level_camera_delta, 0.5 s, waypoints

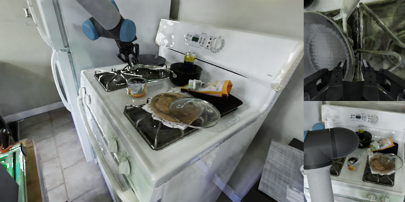R -92 276 820, 34 92 20, -79 40 -47, 30. Camera 350, 3 54 84, 100 -5 0

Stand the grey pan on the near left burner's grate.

R502500500499502500470
